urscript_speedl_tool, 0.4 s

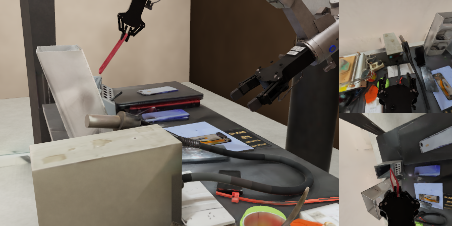R -142 111 1147, -39 92 -8, 90 40 16, 7. L 139 170 627, -80 57 -18, -21 2 98, 70. Camera 384, 0 30 95, 100 0 0

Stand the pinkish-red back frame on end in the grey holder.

speedl(in_tool([-0.006, -0.023, 0.017, -0.09, 0.00, 0.00]), a=5) # right
rq_move(255) # right
speedl(in_tool([0.000, 0.000, 0.000, 0.00, 0.00, 0.00]), a=5) # left
rq_move(0) # left
